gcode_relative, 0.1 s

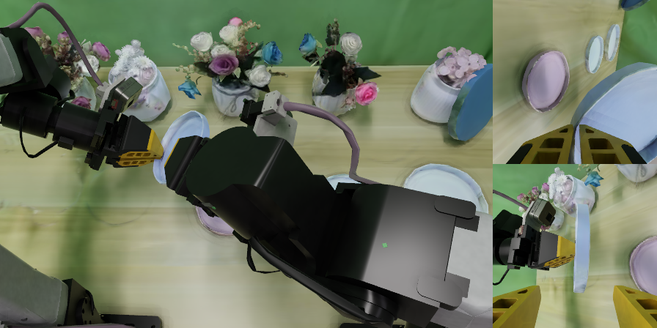R 188 55 211, 65 54 -54, 0 -71 -70, 54. L 254 149 127, -3 -86 -51, 3 -51 86, 2. Camera -5 -4 575, 47 3 -88, 3 -100 -1

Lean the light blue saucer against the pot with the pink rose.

T2 G91 G1 X0.0 Y0.0 Z0.0 A0.2 B0.1 C0.0 S0.0
